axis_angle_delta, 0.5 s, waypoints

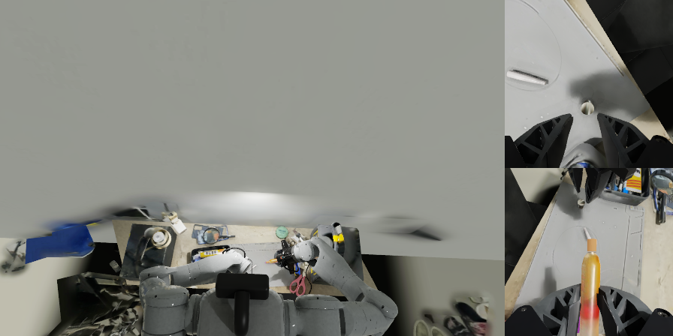R 263 -141 117, -2 52 -86, 95 27 14, 17. L 205 45 47, 1 0 -100, -82 57 0, 25. Camera -27 -20 1485, 50 1 -87, 4 -100 1

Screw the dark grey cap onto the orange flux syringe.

right rotation: -0.79 0.20 -0.57 0.1; gripper: 0.0
left position: -0.4 0.1 -2.9; rotation: 0.17 0.94 -0.29 0.2; gripper: 2.6
